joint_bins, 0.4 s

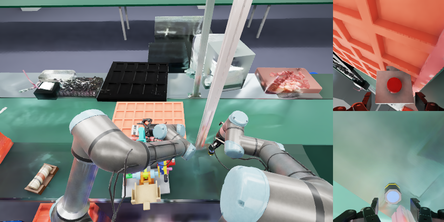R joints 78 -85 124 -135 -81 -52, 497 -237 87, 13 13 -98, -64 76 1, 56. L joints 47 -57 100 -91 -34 -171, 603 229 73, 29 86 -42, -86 4 -51, 74. Camera -59 10 974, 68 4 -73, 5 -100 0

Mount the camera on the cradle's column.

128 128 128 128 128 128 163 129 128 129 125 129 130 213
